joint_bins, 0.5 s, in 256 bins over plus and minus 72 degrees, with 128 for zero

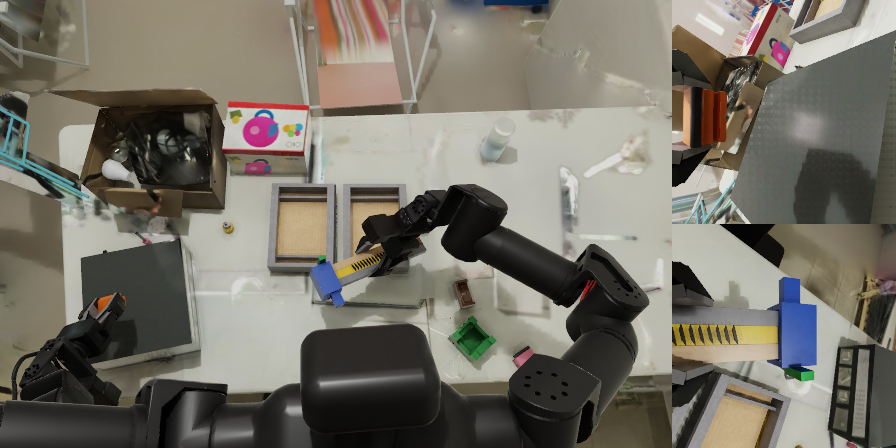R joints -46 -45 64 -110 -13 27 68, 337 -39 195, -30 57 -76, 91 40 -5, 50. L joints 4 124 -80 -131 -62 51 20, 255 491 250, 80 -12 -58, -11 93 -35, 44. Camera 36 23 1308, 33 0 -94, -3 -100 -1

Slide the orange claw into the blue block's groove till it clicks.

138 125 118 122 113 144 115 21 117 125 134 121 145 119 138 0
